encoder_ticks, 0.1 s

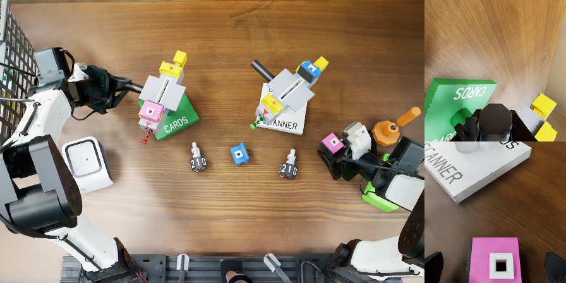R joints -29 95 23 14 -48 -50, 302 -272 23, 66 49 -57, 59 -81 0, 83. L joints 16 109 70 -26 41 -56, 440 259 97, 51 -55 -67, 66 -25 71, 20. Camera 30 32 906, 30 1 -95, 0 -100 -1
1722,3128,2309,2209,1503,1478,83,2234,3291,2850,1757,2520,1412,20

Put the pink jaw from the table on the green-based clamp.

1721,3131,2311,2207,1500,1472,80,2234,3291,2850,1757,2520,1412,14
